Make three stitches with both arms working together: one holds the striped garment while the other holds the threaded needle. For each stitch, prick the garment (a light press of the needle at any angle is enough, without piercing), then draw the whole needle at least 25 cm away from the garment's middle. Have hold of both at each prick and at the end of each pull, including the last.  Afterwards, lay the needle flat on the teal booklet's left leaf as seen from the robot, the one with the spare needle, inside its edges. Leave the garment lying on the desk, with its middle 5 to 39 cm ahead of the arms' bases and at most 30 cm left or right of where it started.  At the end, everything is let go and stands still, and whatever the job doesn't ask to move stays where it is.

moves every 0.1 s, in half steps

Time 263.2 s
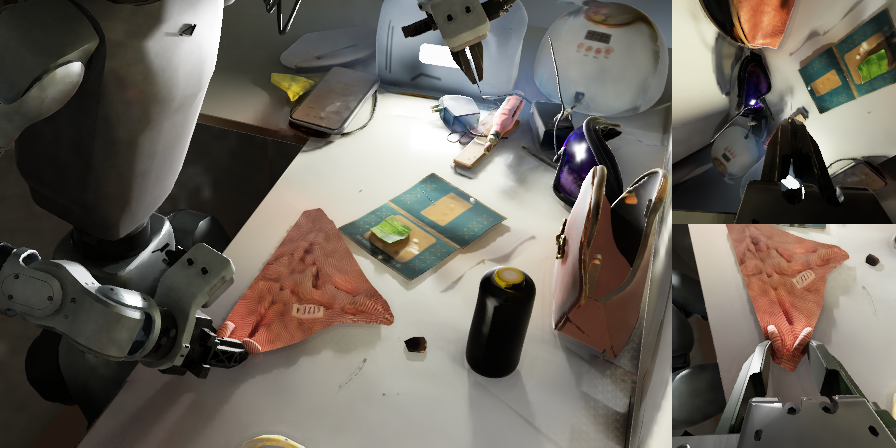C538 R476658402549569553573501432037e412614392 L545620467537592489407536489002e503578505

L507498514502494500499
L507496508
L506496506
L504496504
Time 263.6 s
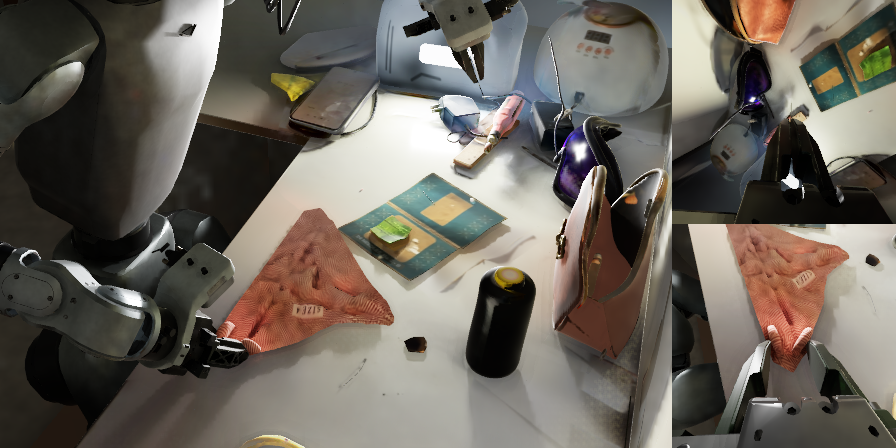C538 R476658402549569553573501432037e412614392 L545620468537592490407536489002e503578505

L504496504
L502496502
hold
hold
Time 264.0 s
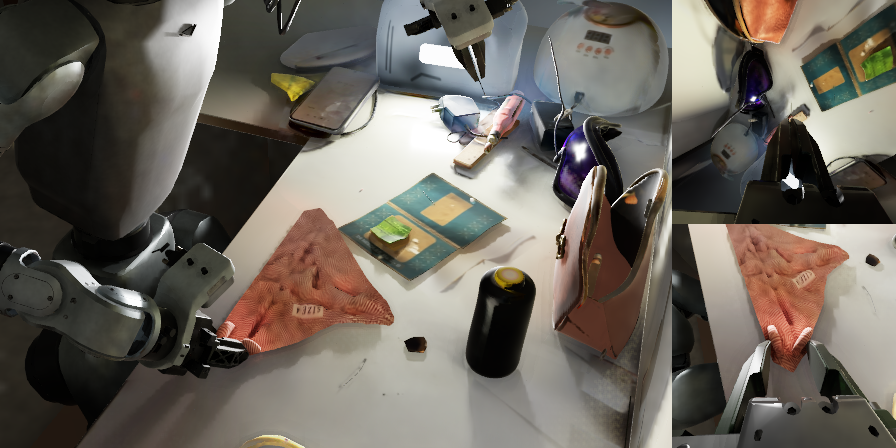C538 R476658402549569553573501432037e412614392 L545620468538592490408536488002e503579505

hold
hold
L495514490502506502499e506508498
L475550466503522512499e515528491
L443598432502542526499e523556482
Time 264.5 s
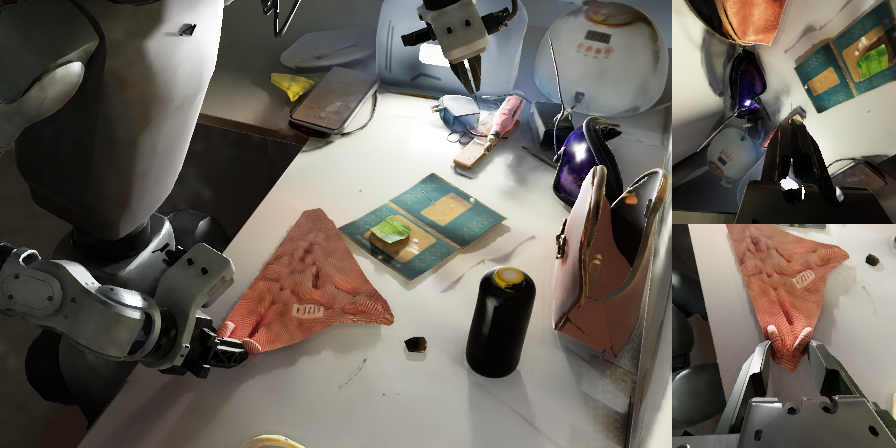C538 R476658402549569553573501432037e412614392 L542626465532594489405531495002e504582504

L403628403495560536499e522582476
L366632389485568541499e510600475
L340616389475566544499e492606476
L334584398469558540499e478600477
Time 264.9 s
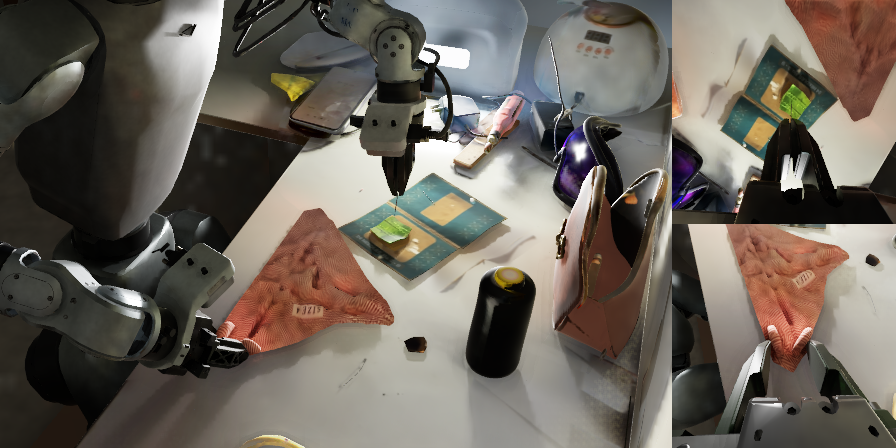C538 R476658402549569553573501432037e412614392 L517649447498596472405506529002e505599500

L354550416468544532499e471582482
L398522443475528522499e475552488
L450504472487516509499e490522495
L479498489494508502499
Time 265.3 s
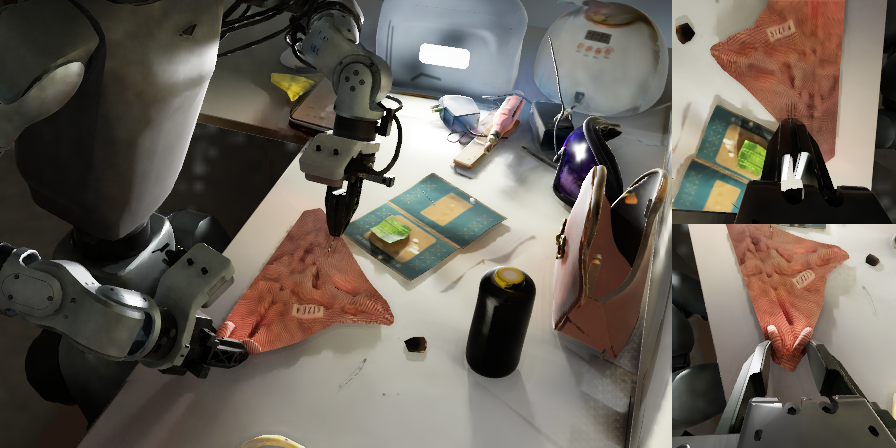C538 R476658402549569553573501432037e412614392 L502653438482591462409500542002e502609498

L486498495498506502499
L486500497
L488500497
L488500497
